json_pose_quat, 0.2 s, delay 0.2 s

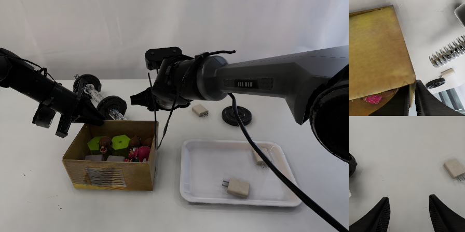R 483 7 138, 76 8 -65, 14 -99 4, 44. L 458 183 95, 17 -66 -73, 96 -5 27, 6. Camera -8 -16 457, 80 1 -60, 0 -100 -1
{"right": {"position": [0.483, 0.007, 0.138], "rotation": [0.010, -0.906, -0.070, -0.418], "gripper": 0.044}, "left": {"position": [0.458, 0.183, 0.095], "rotation": [0.329, 0.708, 0.604, -0.160], "gripper": 0.006}}

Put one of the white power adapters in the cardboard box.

{"right": {"position": [0.529, -0.043, 0.130], "rotation": [0.046, -0.911, -0.141, -0.386], "gripper": 0.045}, "left": {"rotation": [0.329, 0.709, 0.603, -0.160], "gripper": 0.001}}
